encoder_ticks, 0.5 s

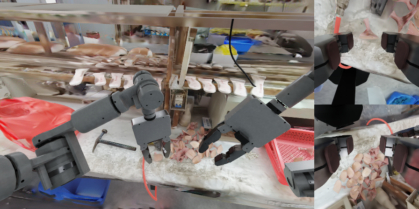R joints 155 -75 71 99 84 -123 89, 426 -216 166, -3 55 -84, 40 77 50, 71. L joints -146 -109 151 -72 -43 105 -90, 507 -4 31, 3 -11 -99, 26 -96 11, 77. Torso joints 169. Base. Camera 56 3 701, 80 0 -60, 0 -100 1
3809,1197,2851,3179,3003,649,3064,71,390,803,3771,1230,1556,3237,1020,77,169,0,0,2048

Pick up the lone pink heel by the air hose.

3809,1197,2851,3179,3003,649,3064,71,399,802,3779,1239,1563,3227,1022,64,169,0,0,2048
